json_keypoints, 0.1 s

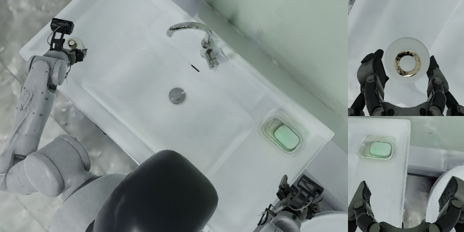R 454 -240 169, 81 13 -57, 15 -99 -1, 121. L 265 616 94, 51 35 -79, 56 -83 0, 70. Camera 97 -48 1518, 17 17 -97, 71 -70 0
{"right": {"points": [356.7, -256.3, 237.4, 443.4, -171.0, 169.9, 464.8, -309.9, 168.4]}, "left": {"points": [204.8, 574.4, 189.2, 290.8, 578.9, 94.3, 240.1, 653.1, 94.4]}}

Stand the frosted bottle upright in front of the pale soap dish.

{"left": {"points": [213.4, 553.6, 197.3, 289.0, 570.3, 102.5, 264.1, 612.2, 102.6]}}
